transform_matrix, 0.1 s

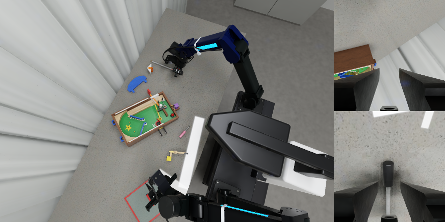R 443 -340 32, 14 -1 -99, 2 100 0, 38. L 326 313 218, 77 0 -64, 36 82 44, 30. Camera 303 190 962, 11 -26 -96, -92 -39 0
right matrix: -0.990 0.022 0.141 0.443 0.021 1.000 -0.007 -0.340 -0.141 -0.004 -0.990 0.032; gripper: 0.038
left matrix: -0.525 0.359 0.772 0.326 0.568 0.823 0.003 0.313 -0.634 0.440 -0.636 0.218; gripper: 0.030

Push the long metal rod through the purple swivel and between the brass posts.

right matrix: -0.989 0.022 0.148 0.446 0.021 1.000 -0.009 -0.340 -0.148 -0.006 -0.989 0.025; gripper: 0.037
left matrix: -0.525 0.360 0.771 0.326 0.568 0.823 0.002 0.313 -0.634 0.439 -0.636 0.218
